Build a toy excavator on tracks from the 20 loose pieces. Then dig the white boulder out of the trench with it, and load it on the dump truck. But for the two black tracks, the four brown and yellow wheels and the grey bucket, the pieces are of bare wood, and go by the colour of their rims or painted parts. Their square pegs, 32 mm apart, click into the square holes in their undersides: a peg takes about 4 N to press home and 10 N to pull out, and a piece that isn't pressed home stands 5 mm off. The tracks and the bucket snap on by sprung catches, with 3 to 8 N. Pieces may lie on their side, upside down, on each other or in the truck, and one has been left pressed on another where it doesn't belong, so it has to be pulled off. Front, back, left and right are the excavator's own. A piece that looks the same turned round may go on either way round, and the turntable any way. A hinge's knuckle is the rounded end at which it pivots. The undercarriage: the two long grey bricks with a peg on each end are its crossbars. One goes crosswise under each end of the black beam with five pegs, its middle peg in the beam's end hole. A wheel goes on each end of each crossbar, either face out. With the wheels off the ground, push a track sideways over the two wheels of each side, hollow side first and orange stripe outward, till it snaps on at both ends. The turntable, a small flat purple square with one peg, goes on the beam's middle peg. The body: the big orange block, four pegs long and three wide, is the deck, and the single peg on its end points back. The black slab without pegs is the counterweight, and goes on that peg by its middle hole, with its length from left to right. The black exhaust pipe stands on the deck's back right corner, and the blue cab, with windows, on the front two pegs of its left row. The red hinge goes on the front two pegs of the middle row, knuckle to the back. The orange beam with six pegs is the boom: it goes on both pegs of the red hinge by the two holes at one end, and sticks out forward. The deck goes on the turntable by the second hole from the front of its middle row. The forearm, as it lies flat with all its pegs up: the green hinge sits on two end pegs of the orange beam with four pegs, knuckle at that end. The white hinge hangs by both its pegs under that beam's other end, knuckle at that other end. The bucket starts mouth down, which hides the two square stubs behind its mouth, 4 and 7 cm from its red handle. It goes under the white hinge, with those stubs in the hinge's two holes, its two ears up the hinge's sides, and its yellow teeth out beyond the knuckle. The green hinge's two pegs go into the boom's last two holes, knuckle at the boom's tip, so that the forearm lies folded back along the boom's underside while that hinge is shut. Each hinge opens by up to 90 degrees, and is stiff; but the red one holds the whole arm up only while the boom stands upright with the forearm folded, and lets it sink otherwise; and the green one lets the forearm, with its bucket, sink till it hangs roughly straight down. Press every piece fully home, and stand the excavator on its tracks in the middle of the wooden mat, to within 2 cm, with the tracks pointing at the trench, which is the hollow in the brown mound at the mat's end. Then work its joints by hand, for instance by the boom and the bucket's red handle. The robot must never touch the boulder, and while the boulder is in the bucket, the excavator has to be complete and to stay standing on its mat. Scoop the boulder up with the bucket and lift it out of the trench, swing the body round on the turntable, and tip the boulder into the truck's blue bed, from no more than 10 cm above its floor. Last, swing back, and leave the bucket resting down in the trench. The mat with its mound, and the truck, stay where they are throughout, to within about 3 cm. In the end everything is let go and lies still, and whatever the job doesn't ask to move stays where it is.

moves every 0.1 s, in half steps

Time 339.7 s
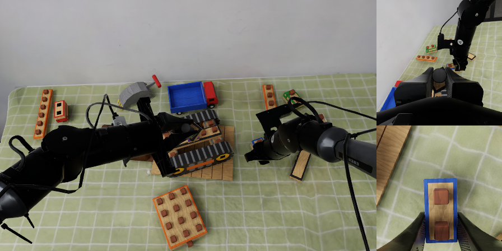C557 R543674335491596527594500533031 L497615322580542543533528410016

R507532492
R507526492
R507522492
R507518492
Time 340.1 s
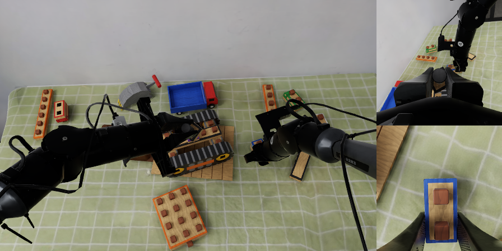C557 R543675336491596527594500533031 L497615322580542543533528410016

R509518491
R509518491
R509518491
R507514492
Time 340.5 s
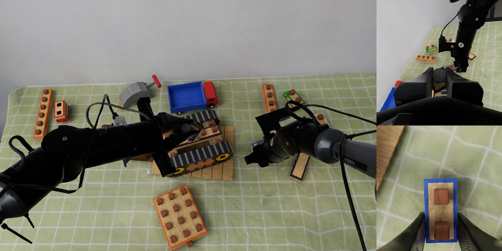C557 R543677335491596526594500533031 L497615322580542543533528410016

R505508496
R504504498
hold
R502502499498500501516 L499494494498502501490
